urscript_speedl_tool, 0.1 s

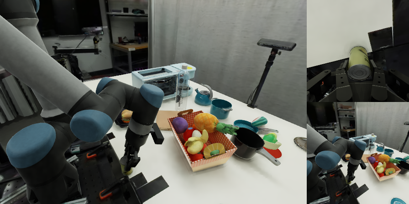R -99 465 379, -33 94 -10, 28 0 -96, 40. Camera 518, 0 49 87, 100 0 0

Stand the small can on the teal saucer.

speedl(in_tool([-0.023, 0.003, -0.074, 0.00, 0.00, 0.00]), a=5)
rq_move(255)
